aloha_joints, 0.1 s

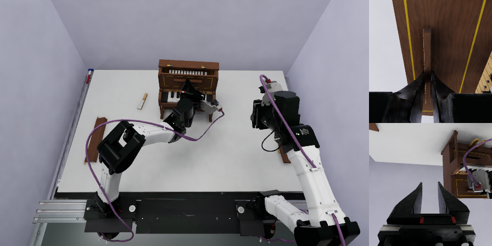R joints 9 58 65 -43 -2 0, 289 -252 276, 80 15 -58, -18 98 1, 27. L joints -46 115 70 48 -29 92, 469 -5 247, 96 -28 5, 5 -1 -100, 7. Camera -159 19 971, 51 -1 -86, 1 -100 1
[-0.806, 2.009, 1.224, 0.834, -0.508, 1.609, 0.07, 0.161, 1.016, 1.140, -0.746, -0.030, 0.006, 0.29]

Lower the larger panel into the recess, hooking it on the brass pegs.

[-0.805, 2.009, 1.224, 0.834, -0.507, 1.609, 0.00, 0.161, 1.016, 1.140, -0.746, -0.030, 0.006, 0.30]
